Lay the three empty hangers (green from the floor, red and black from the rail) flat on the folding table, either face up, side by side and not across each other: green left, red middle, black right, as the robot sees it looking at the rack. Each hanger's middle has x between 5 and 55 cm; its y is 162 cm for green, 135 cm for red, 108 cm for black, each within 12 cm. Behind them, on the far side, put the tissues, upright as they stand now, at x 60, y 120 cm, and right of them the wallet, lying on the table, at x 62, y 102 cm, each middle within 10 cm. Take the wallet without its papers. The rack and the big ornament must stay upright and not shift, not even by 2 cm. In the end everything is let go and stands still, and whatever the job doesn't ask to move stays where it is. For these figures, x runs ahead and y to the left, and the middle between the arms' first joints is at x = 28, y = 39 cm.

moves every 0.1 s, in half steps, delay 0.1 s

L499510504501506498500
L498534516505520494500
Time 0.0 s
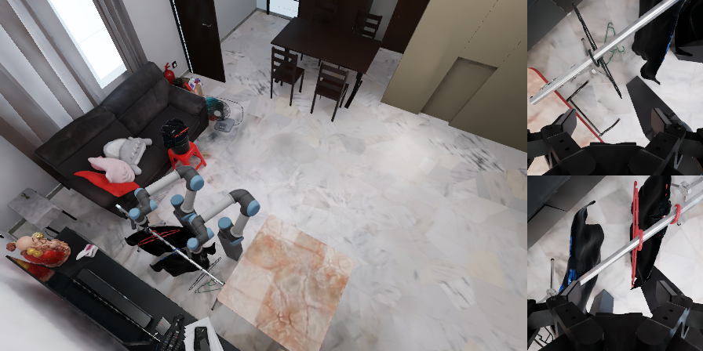C558 R264999445500600499463500593085 L379999393503600503462499592085

L497572533511540486500
L498614554517566475500
L504652575526590467500
L518678593532608459500
L536690603538622456500
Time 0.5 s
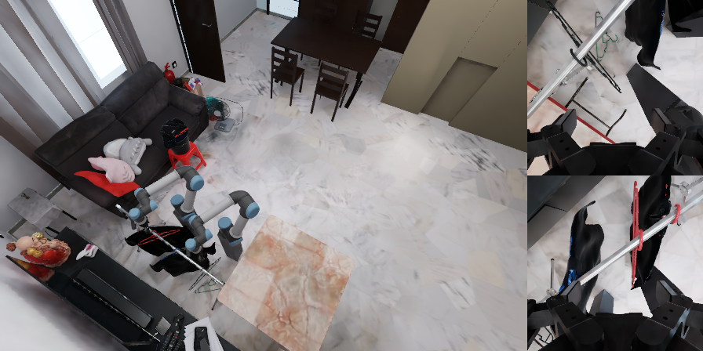C558 R264999445500600499463500593085 L378999398512599507484495599085

L553690606542626454500
L570678602545624454500
L580656589542614457500
L578626572538598462500
L566592552529574470500
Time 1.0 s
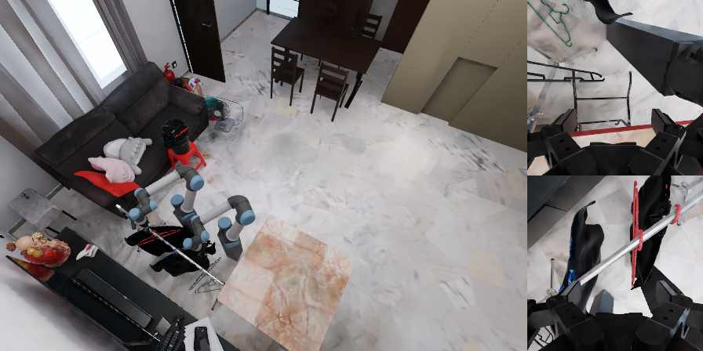C558 R264999445500600499463500593085 L385999413540591510541472587085

L548560533521548481500
L531536519513528487500
L518520509506514492500
L511510506504506495500
L506506502
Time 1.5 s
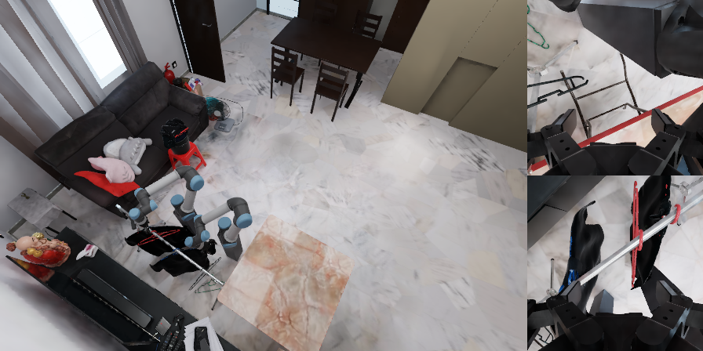C558 R264999445500600499463500593085 L391999418551586508558459571085

L504504501
L504502501
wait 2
L500504497500506500500
L493516487499522494500
L484532472500546490500
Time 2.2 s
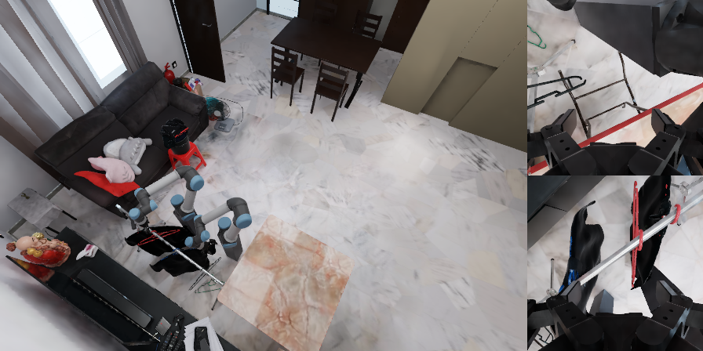C558 R264999445500600499463500593085 L392999418552585508558458569085

L474548456501574483500
L461562440502602476500
L448570430502622468500
L435572425502636458500
L423568426502642453500
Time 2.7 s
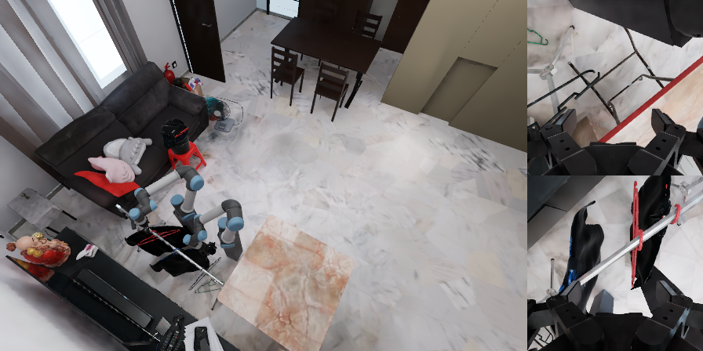C558 R264999445500600499463500593085 L388999411559579485576451541085

L417560431502640450500
L414550441499628450500
L422538453498608455500
L437526467497582465500
L457514481499554476500
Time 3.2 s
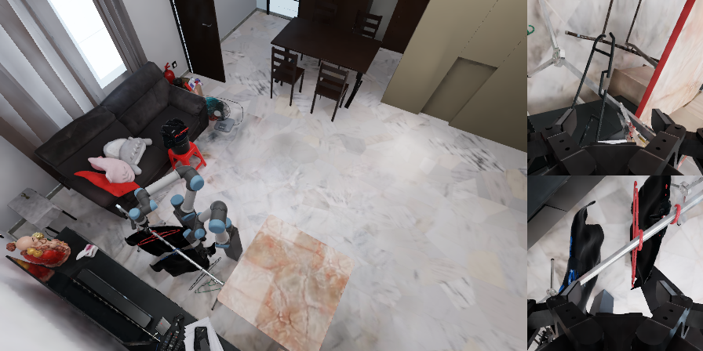C558 R264999445500600499463500593085 L377999402553565446572431488085

L472508490498532486500
L485504496501516493500
L491502498500508497500
L496500499
hold
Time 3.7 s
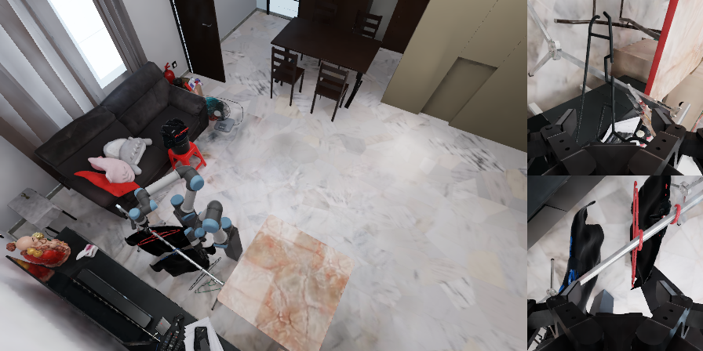C558 R264999445500600499463500593085 L373999400548560436562425476085

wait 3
L505508494
L511514486
L516522477
L521526473
L524530470
